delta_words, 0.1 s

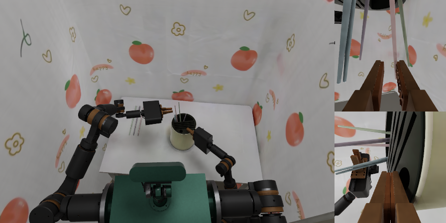R 106 1001 568, -67 16 72, 11 99 -12, 0. L 2 938 661, 98 7 16, -17 7 98, 11. Camera 1207, -1 82 57, 100 2 0

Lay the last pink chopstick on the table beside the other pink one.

R right 0 tipaway 0 L right 1 up 17 away 7 tipnear 3 ccw 2 tipright 4 close 1
